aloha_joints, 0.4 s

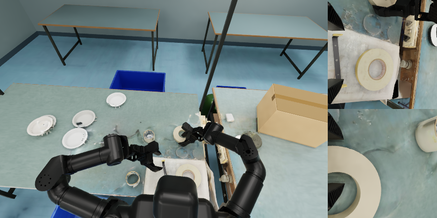R joints 70 -146 -52 -87 -82 22 28, 551 -74 2, 17 55 -82, 95 -31 -1, 71. L joints 55 108 80 -142 98 51 -16, 304 64 168, 11 -66 -74, -98 -17 1, 79. Camera -65 49 1087, 65 2 -76, 6 -100 3
[0.966, 1.892, 1.388, -2.473, 1.703, 0.896, -0.282, 0.84, 1.219, -2.551, -0.908, -1.514, -1.426, 0.391, 0.488, 0.75]

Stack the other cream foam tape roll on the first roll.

[0.966, 1.892, 1.388, -2.473, 1.703, 0.896, -0.282, 0.85, 1.217, -2.554, -0.910, -1.520, -1.428, 0.395, 0.478, 0.51]
